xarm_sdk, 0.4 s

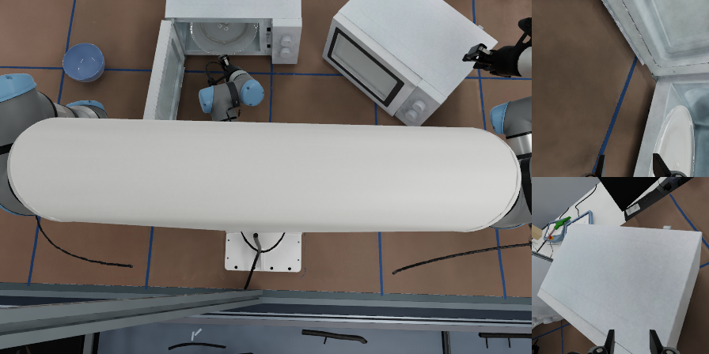R 450 -576 381, 46 28 -84, -29 -85 -44, 42. L 592 167 54, 64 37 -67, 58 33 74, 56. Camera -167 -12 1445, 24 1 -97, 2 -100 -1
right.set_servo_cartesian([449.9, -576.2, 380.9, -152.5, -18.1, -28.0])
right.set_gripper_position(404)
left.set_servo_cartesian([592.4, 167.0, 54.2, 132.2, -0.2, 120.1])
left.set_gripper_position(540)

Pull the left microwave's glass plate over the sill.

right.set_servo_cartesian([449.7, -576.5, 380.7, -152.5, -18.2, -27.9])
left.set_servo_cartesian([605.2, 166.9, 52.6, 132.2, -0.2, 120.1])
left.set_gripper_position(538)
